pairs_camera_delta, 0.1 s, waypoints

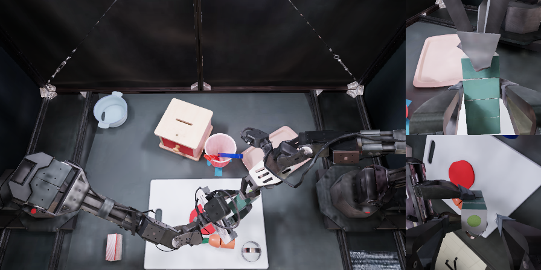R 132 152 778, -41 62 67, 76 -18 63, 60. L 111 181 804, 84 -32 44, 49 78 -38, 36. Camera 937, -2 -45 -89

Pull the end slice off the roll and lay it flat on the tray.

R: position x=+2 y=+1 z=+1 rotation rx=+0.3 ry=+0.3 rz=-0.1 | L: position x=+0 y=+0 z=+0 rotation rx=+0.5 ry=+0.1 rz=+0.0 grip=-36
